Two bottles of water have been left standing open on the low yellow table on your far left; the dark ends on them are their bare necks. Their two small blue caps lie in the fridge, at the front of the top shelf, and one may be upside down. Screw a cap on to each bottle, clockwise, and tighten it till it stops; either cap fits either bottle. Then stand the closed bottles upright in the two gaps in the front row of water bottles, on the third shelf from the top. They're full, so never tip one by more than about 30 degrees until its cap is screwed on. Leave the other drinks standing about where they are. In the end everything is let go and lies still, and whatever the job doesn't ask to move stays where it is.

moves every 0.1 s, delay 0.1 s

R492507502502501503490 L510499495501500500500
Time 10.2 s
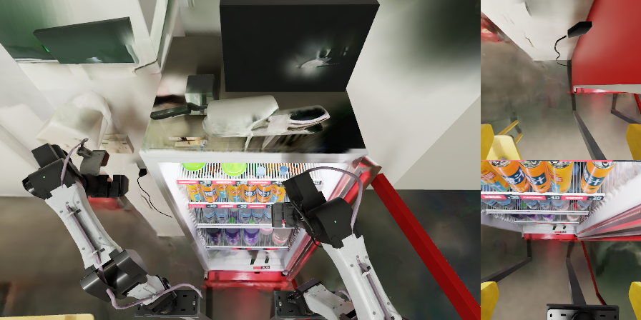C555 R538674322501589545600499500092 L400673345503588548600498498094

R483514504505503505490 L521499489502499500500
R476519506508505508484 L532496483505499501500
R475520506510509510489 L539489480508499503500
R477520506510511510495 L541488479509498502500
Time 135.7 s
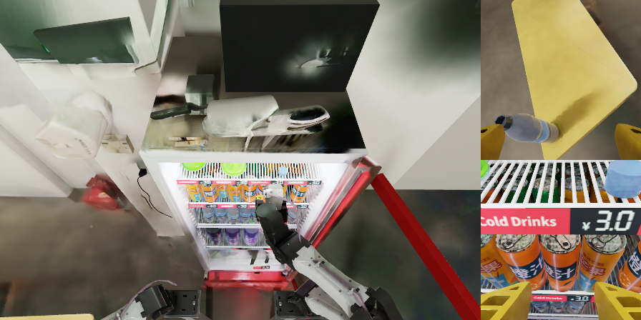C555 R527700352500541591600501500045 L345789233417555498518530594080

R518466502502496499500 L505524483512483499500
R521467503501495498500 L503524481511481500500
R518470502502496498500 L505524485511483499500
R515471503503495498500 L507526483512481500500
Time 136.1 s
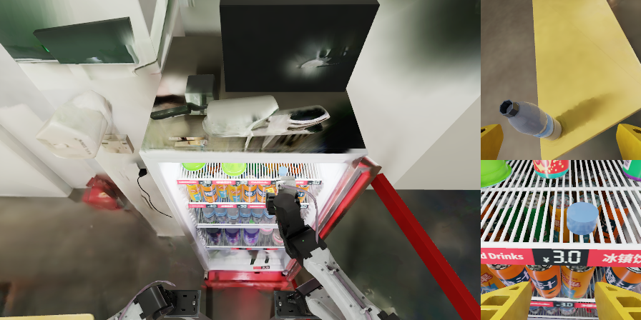C555 R534691354498541591600502501045 L344794227417554490504523597080

R514475504501494498500 L506527479512479502500
R510483503501496498500 L508532477513476503500
R502489501501496498500 L510532479514477502500
R498498498500497497500 L510525486512481501500
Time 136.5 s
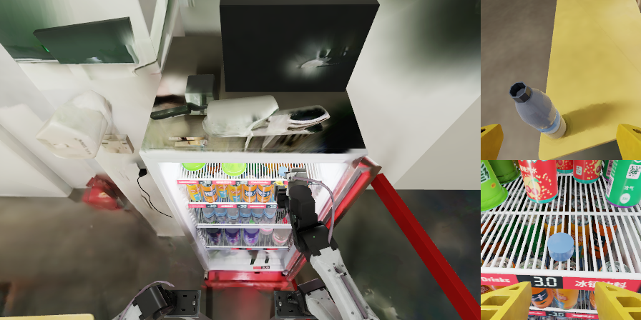C555 R537686355493540591600503506045 L344803219417551477481514597080

R501499498 L510520488510483502500
R503499499 L509517489508485502500
R504498499 L511519491508486501500
R503498499 L511518493508487501500
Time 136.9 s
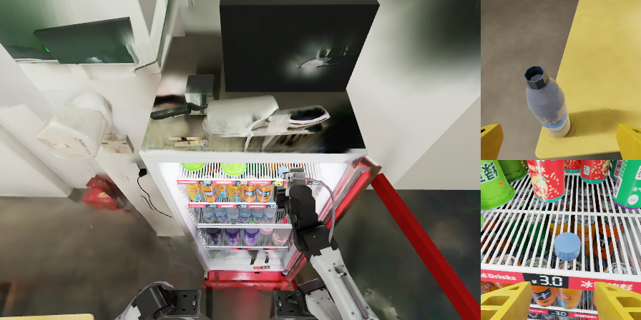C555 R537686355493541591600502507045 L344806215418549469469508595080

R503498499 L510515496506490500500
R503498499 L510514497506491500500
R502498499 L510513497505491500500
R502498500 L510514497505491501500
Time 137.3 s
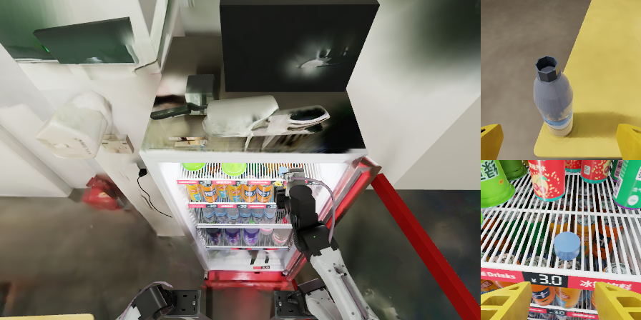C555 R537686355493541591600501507045 L344808213420548465461503592080

R502499500 L511514498505491500500
L511513500505493500500
L510510501504495499500
L509508502503496499500
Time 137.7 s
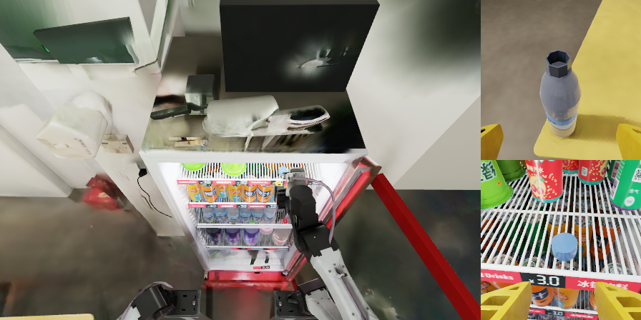C555 R537685355494540591600501506045 L345810211421547461456501590080

L508507503502497498500
L508508503502498498500
L508508504502498498500
L507507504502499498500
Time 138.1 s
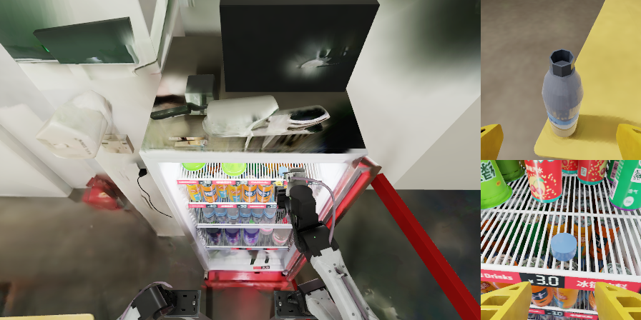C555 R537685355494540591600501506045 L345811211422548460455500589080

L505504503
L503502502
L503502502
L502501502
L502501502
hold
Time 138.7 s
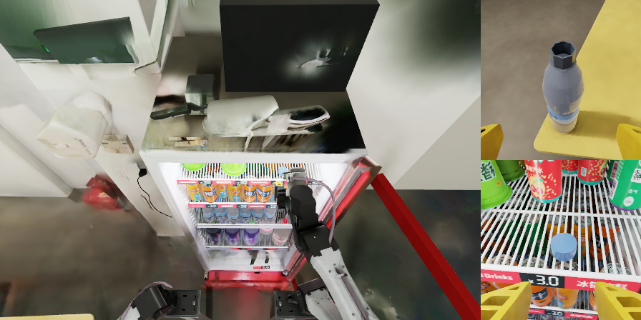C555 R537685355494540591600501506045 L346812212422549460454500589080

hold
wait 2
R500502506 L496506498499502501500
R500504512 L493513495499503503500
R499508522 L486521492498506504500
